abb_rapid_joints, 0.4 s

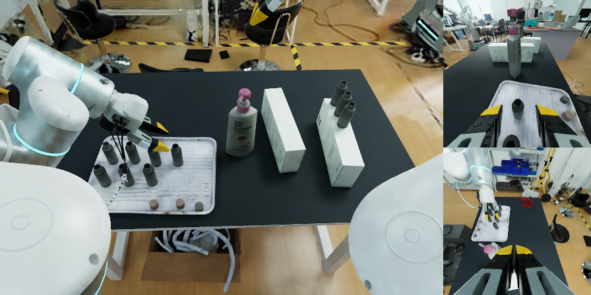R joints -137 65 3 97 -11 31 11, 825 -58 401, -1 57 -82, 100 2 0, 0. L joints 109 73 37 125 20 67 14, 666 185 125, 13 -68 -72, -98 -18 0, 56. Camera 125 32 757, 63 -1 -78, -1 -100 1
T_ROB_R: MoveAbsJ [-136.8,65.1,3.1,97.4,-11.2,31.0,11.2], vmax, fine, tool0;
T_ROB_R: g_MoveTo 0.0;
T_ROB_L: MoveAbsJ [108.6,72.9,37.2,124.7,19.6,67.0,13.7], vmax, fine, tool0;
T_ROB_L: g_MoveTo 56.4;

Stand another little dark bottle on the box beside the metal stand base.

T_ROB_L: MoveAbsJ [102.5,67.5,43.2,126.2,20.1,82.5,9.8], vmax, fine, tool0;
T_ROB_L: g_MoveTo 57.6;
